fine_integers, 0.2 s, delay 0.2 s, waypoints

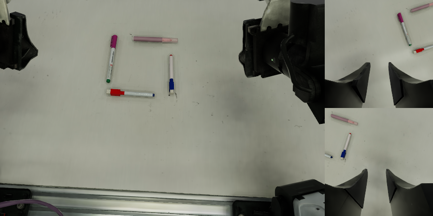R 289 -225 177, 77 26 -59, 32 -95 0, 38. L 286 228 171, 76 -25 -60, -31 -95 0, 40. Camera -99 -65 704, 44 2 -90, 5 -100 1
28856,-22520,17664,-26351,-4352,-13458,3762,28645,22831,17059,26501,-4273,13340,3993

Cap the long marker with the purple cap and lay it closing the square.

28918,-22489,17605,-26343,-4343,-13448,3774,28791,22779,17390,26455,-4302,13472,4036
